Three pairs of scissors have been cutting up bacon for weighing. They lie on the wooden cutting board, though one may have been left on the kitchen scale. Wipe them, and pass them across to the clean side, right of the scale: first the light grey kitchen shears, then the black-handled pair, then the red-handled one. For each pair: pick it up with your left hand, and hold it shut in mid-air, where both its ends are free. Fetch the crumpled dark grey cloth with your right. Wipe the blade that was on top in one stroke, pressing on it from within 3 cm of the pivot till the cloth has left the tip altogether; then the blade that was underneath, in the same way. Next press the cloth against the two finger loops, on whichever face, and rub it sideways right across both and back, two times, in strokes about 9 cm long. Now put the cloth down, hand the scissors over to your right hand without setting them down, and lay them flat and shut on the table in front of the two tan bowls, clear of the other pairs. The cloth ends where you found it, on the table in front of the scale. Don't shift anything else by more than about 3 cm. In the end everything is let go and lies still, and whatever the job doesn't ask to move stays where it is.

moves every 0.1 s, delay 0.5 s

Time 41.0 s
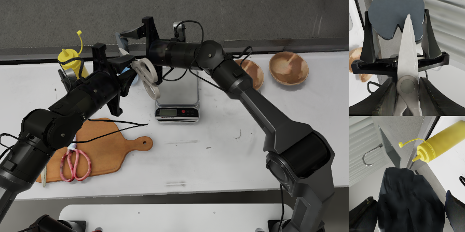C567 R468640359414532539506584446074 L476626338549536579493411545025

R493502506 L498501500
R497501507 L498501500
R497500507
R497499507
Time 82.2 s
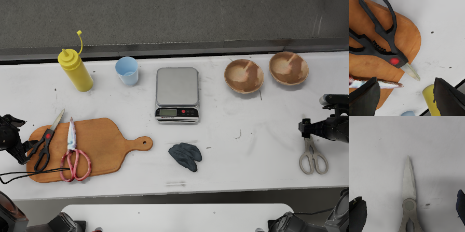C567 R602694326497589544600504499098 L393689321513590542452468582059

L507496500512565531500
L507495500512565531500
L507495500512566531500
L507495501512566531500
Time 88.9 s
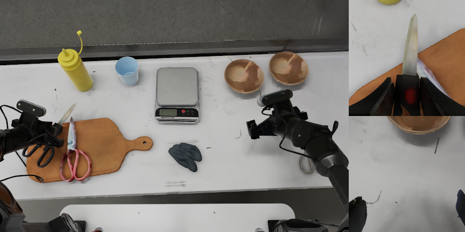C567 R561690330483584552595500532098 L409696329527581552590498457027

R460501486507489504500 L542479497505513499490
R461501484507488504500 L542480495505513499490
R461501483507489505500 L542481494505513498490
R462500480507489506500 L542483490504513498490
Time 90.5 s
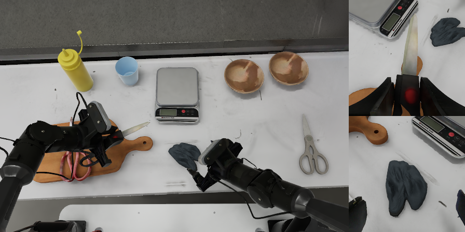C567 R515694302444568546567506574098 L460679315558575531546501411027

R497498502503499501500 L512492497502502496490
R498500501 L512492497502502496490
L512492498502502496490
L512492498502502497490
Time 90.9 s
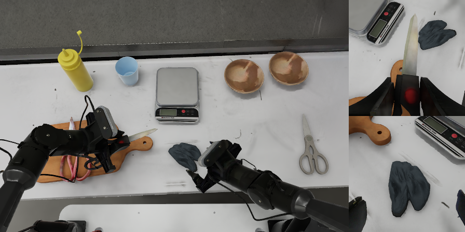C567 R515694302443567546567506574098 L464678311561574527540501408027

L509493500501501497490
L507493502501500497490
L505493504501499497490
L505493504501499497490
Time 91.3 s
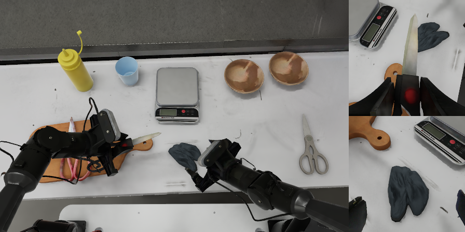C567 R514693303441565548567505575098 L467678309563574526537501407027

L505493504502499497490
L505493505502498497490
L504494504502499497490
L503495504
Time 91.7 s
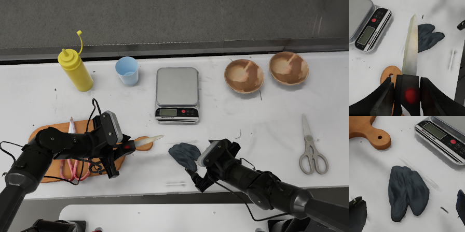C567 R514693303441565548566504575098 L468678308564573524534501406027

L501497504
L500498503
L499498503
L499499503
L500499502
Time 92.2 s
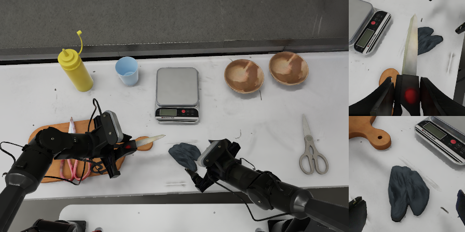C567 R514693303441565548566504575098 L469677308565572524535500406027

hold
hold
hold
hold
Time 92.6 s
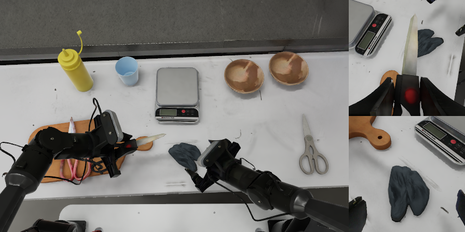C567 R514693303441565548566504575098 L470676308566571525535501406027

R492510508
R485520515502501501500
R482519518502501502500
R483515517503500503500
R484513513503500504500
R487512511503500503500
R489508510503500503500
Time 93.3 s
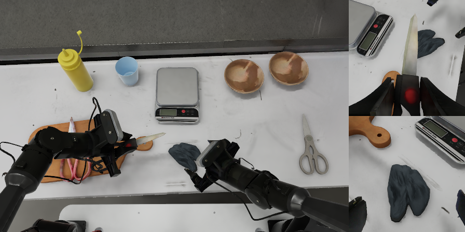C567 R513696303442567547566504575098 L470676309566571525535501406027

R490504508503500503500
R492501506502500503500
R493500505502500503500
R494500505502500503500
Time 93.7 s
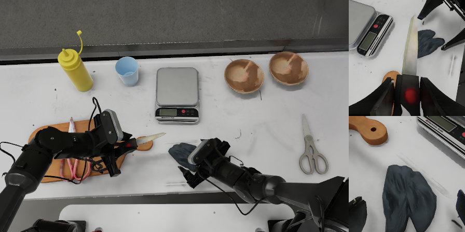C567 R509704307442566548566504575098 L470676309566571525535501406027

R494500505502500503500
R495500504502500503500
R495499504502500503500
R497498503
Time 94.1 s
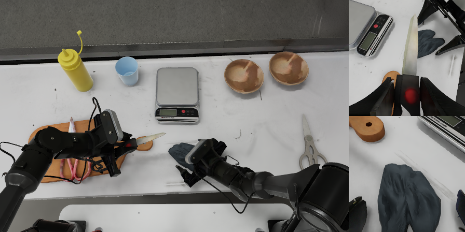C567 R508709308442566548567504575098 L470676309566571525535501406027

R499498501
hold
hold
hold
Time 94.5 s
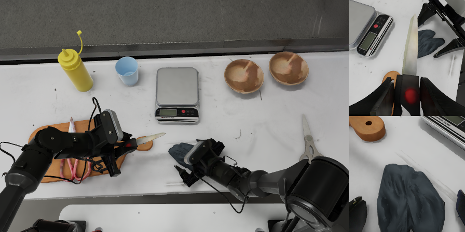C567 R506711309441564549566504575098 L470676309566571526535501406027

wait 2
R500499501500500500460
R500499501500500500460
R500499501500500500460
R500499501500500500460
R498479504502498497460
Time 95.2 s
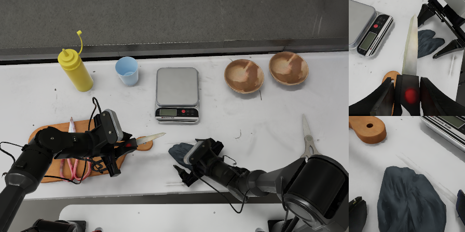C567 R506711309440563549566504575098 L470676309566571526535501406027

R495458507503496494460
R496444514505492490490
R498440519507490487490
R502441524506490484490
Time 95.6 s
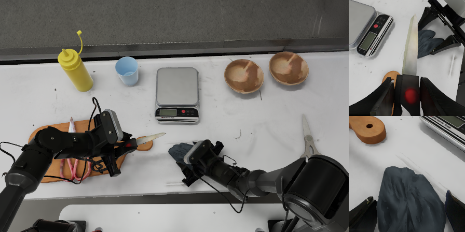C567 R506711309440563549566504575074 L470676309566571526535501406027

R504442526506489482490
R502442526503488483490
R499441524501488486490
R487444514497485491490
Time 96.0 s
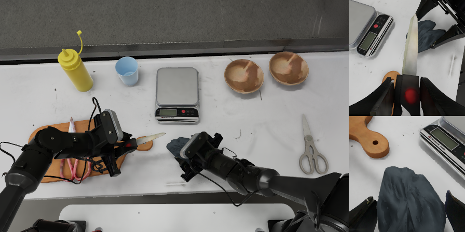C567 R505699312442567547562499578074 L470676309566571526535501406027

R477448506493482494490
R468464493491480497490
R464475482490479499490
R473486482492485500490
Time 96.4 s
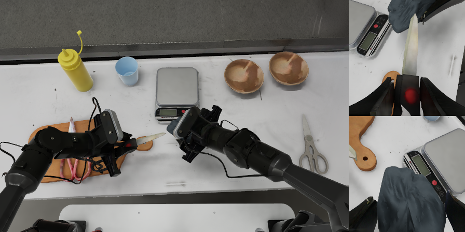C567 R505680321450575544550483585074 L470676309566571526535501406027

R472493475493485500490
R468497469493483501490
R472498471494485501490
R476505472494487501490
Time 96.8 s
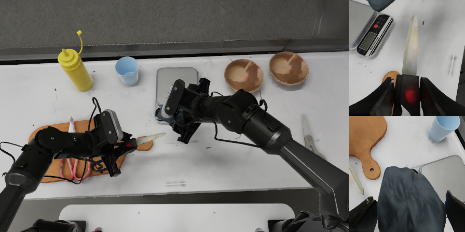C567 R499664325449581530532485593074 L470676309566571525535501406027

R480512473495488501490
R486515480496491501490
R492515486496495501490
R496514491497497502490
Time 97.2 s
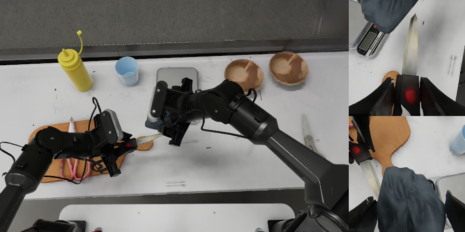C567 R492662321448583519519490598074 L470676309566571526535501406027

R497512493498498503490
R498509493497498502490
R500508492496499501490
R506506492496499500490
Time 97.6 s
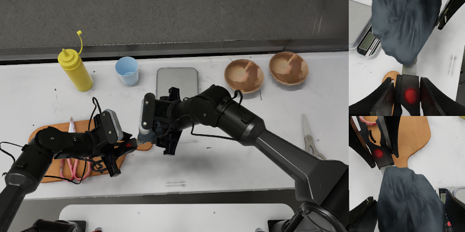C567 R486667314448585509506494600074 L470676309566571526535501406027

R511505493496499499490
R519504495496498499490
R526503498497498499490
R530504497496497498490
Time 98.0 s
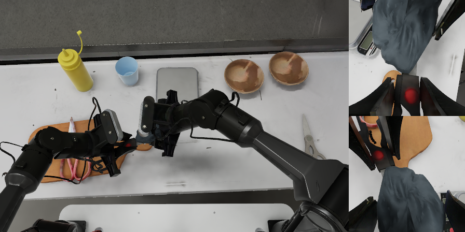C567 R485669315445583509505493600074 L469676309565571526535502406027

R531504496495497498490
R531505495495497498490
R531506493495496498490
R520506489494496499490
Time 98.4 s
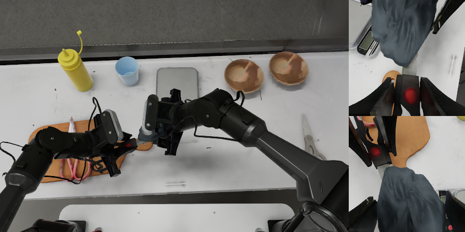C567 R486669315444583510507493600074 L470676309565571526535502406027

R518506487494495499490
R514501488494496501490
R513497489495497502490
R507495490496497503490 L498501500
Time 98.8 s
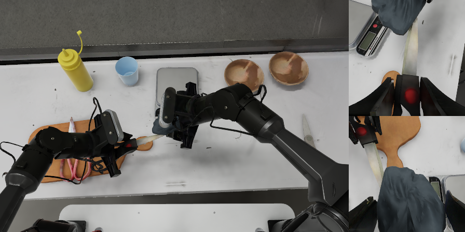C567 R497668320445583512508491599074 L470676308565571525534502406027

R504495490496498503490
R503495489495498503490
R504495489495498503490
R504495489495497503490
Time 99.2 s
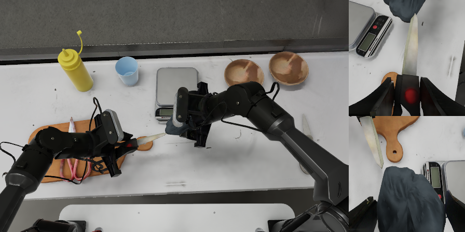C567 R504670320448585510506492600074 L470676308566571525535501406027

R504495489495497503490
R503495489495497504490
R500495488495498504490
R497495487495498504490
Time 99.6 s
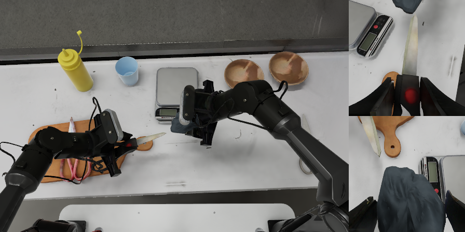C567 R508670321448585510506492599074 L470676309566571526535501406027

R495496486495498504490
R495497486495498503490
R495497487495498503490
R495497487495498504490
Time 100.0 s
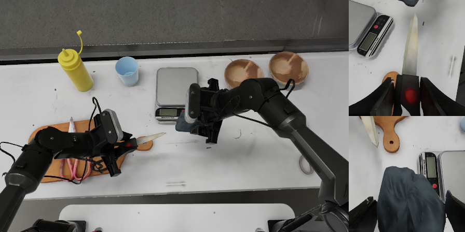C567 R511669322448585510506492600074 L470676309566571526535501406027

R495497489496498503490
R497498493497498502490
R499499497
R499500499
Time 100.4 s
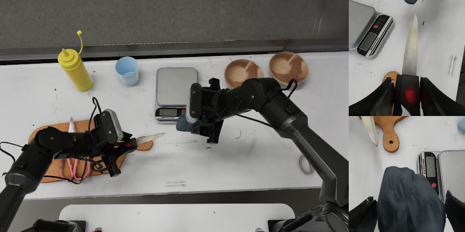C567 R511669322448585509506492600074 L470676309566571526535501406027

hold
hold
hold
R499501501496505502490 L507488500495494496490
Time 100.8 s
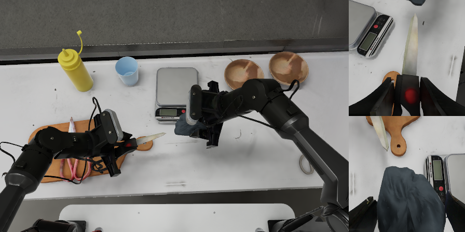C567 R510668319446584505504496600074 L470676309566571526535501406027

R498502501491510504490 L513475501491489492490
R496502500486515505490 L517466502488485489490
R495503500484516505490 L518462501486484487490
R493503500483516506490 L517463500486483487490
R492500500483516506490 L516463500486482487490
R491497501483516507490 L513464501486482487490
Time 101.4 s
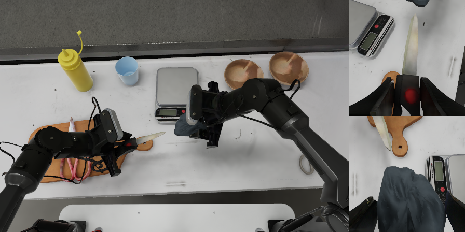C567 R510668319445583505504497600074 L470676309566571526536500407027

R490495501483516507490 L512464502486482487490
R488493501484515508490 L510465502487482487490
R487491501484515508490 L509466503488482487490
R486489502484515509490 L507466505488481488490
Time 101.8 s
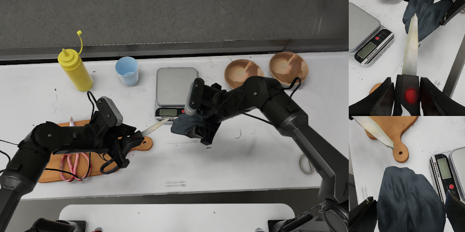C567 R508668319441580502523514596074 L475663309570566528553480418027

R486487503483515509490 L505467506488481488490
R485486504483515510490 L504468508489480487490
R484484504483515510490 L503469509489480487490
R484483505483514510490 L501469511490479487490
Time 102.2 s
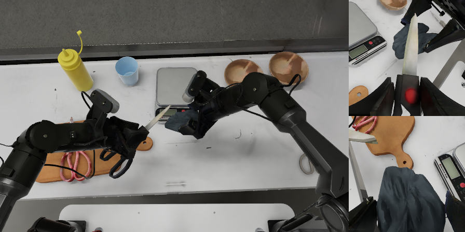C567 R505666320435576500537532587074 L479653309572562531563459434027

R483481506484514510490 L500468514491478486490
R483480506484514510490 L499469516492478486490
R483480506484514511490 L498469519493477486490
R483479507484513511490 L497470520494477486490
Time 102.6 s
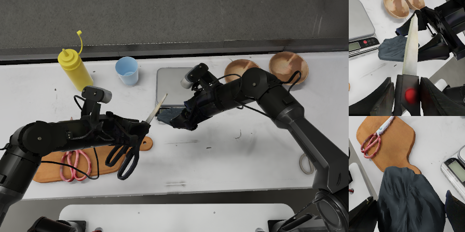C567 R500662322428570501548549573074 L481645309573559535568443455027

R482479508484513511490 L495470521495477485490
R482478510484514511490 L494470523496477485490
R483478511484514511490 L494470524496477484490
R483479513485514511490 L493470526497476484490
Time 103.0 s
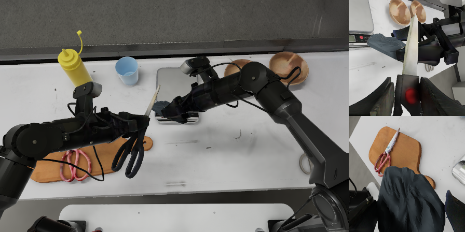C567 R496657325422563502553564555074 L481639310571557540568430480027

R484479513485514511490 L493471527497476484490
R485479514485515511490 L492472529498476484490
R486479515485515512490 L491473530499477484490
R487479517485515512490 L491475532499477484490
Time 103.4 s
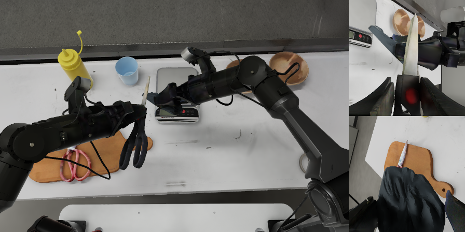C567 R491652328417556505554577534074 L480634312568555548561421504027

R487480517486514512490 L492476534500477483490
R488481518486514511490 L492478536500477483490
R489481518486514511490 L492479537501477483490
R490481518486515511490 L493481538502477483490
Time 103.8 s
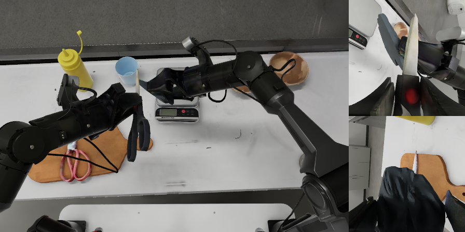C567 R487647333413549510550586511074 L478630317563553556547416527027

R491482518486515511490 L495482539503477483490
R492482518487515511490 L498487541503478483490
R492483519487515511490 L500491542504479483490
R492483518487515511490 L501488534507485487490
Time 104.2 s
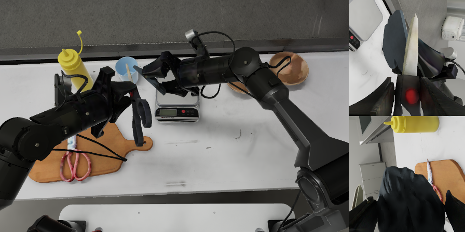C567 R484645340411543517541590489074 L476629323557552564527415545027

R492484518487515511490 L502484524509491492490
R489483512489514511490 L503480515511497496490
R485481507491513510490 L503478512513499497490
R484480500495509507490 L503476511513499498490
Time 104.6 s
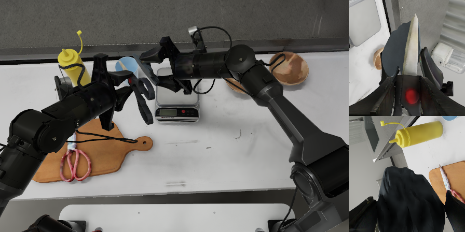C567 R482643347411539525529590467074 L474631331547552571502419558027

R485479495499505505490 L503476510513499498490
R488480492502503503490 L502476510513500498490
R489481492503502502490 L502476510513500498490
R493482494504501501490 L502478509512500498490
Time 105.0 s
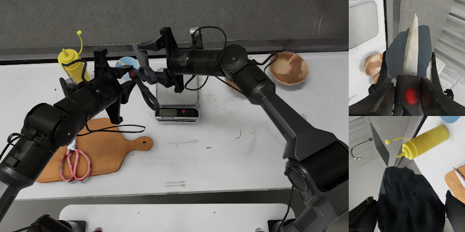C567 R480643353413536533516585450074 L474634336542553574490422561027

R498482497505501501490 L502481508510500498490
R496484501505501501490 L502485506508500498490
R494486505505501501490 L502489503505500498490
R490490510505501501490 L501492502503500498490
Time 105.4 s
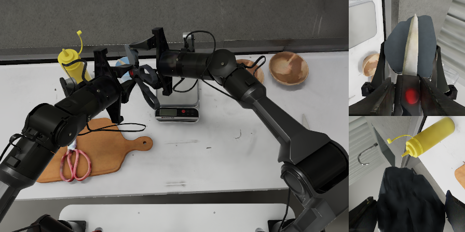C567 R474642352414535537508581443074 L474634337542551575489421560027

R488493514505501501490 L501495500
R486494516505500501490 L501497500
R485494517505500501490 L501498500
R485492516505500502490
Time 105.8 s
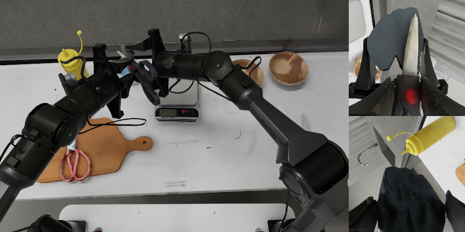C567 R472642352414534537508581442074 L475630339542545579489416554027

R485490515505500502490
R484488514505500502490
R484487514505500502490
R489483506506500501490
